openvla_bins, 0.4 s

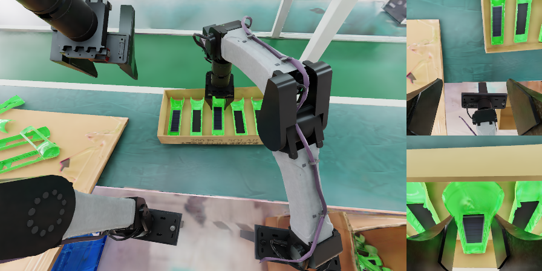R 54 -109 603, 2 35 94, 100 4 -4, 42. L -189 -136 346, 7 3 100, 99 9 -7, 87. Camera 549, -2 -47 -88

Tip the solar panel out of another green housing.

141 108 85 154 123 136 0 128 128 128 128 128 128 255
